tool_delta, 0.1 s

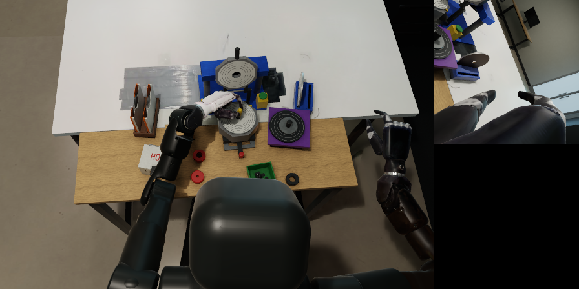R 448 924 486, -41 26 87, 33 -85 41, 28, tips -19 83 182, -20 130 191, -27 87 128, -44 92 126, -64 97 121. L 86 1052 570, 69 71 -16, 38 -16 91, 15, tips -2 107 162, -4 148 168, 13 111 115, 30 104 112, 46 110 111. Camera 1180, 1 92 40, 100 -1 0

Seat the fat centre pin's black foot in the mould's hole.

R500500500500500500506t500501500 L502498500500500499485t500500500i500500500
